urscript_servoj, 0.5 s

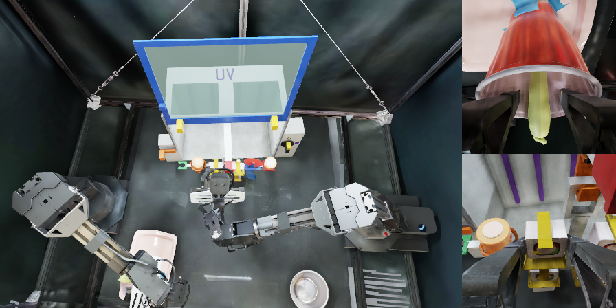R joints 12 35 -16 -71 89 116, 94 51 198, 94 12 -31, 10 -99 -8, 37. L joints -37 16 14 -17 88 -25, -227 275 99, 6 54 -84, -99 13 2, 41. Camera -192 -4 1000, 39 2 -92, 6 -100 1
servoj([0.2140, 0.6123, -0.2729, -1.2407, 1.5530, 2.0222]) # right
rq_move(105) # right
servoj([-0.6459, 0.2874, 0.2378, -0.2988, 1.5402, -0.4366]) # left
rq_move(89) # left

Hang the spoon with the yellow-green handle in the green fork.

rq_move(255) # right
servoj([-0.6511, 0.2685, 0.2599, -0.2996, 1.5269, -0.4443]) # left
rq_move(255) # left
